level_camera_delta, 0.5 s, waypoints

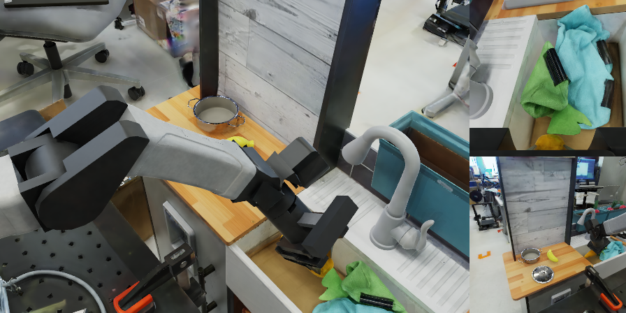R 146 652 394, 65 69 -31, -62 25 -75, 27. Camera 626, 0 71 71, 100 0 0

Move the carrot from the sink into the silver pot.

R471405524510482491495
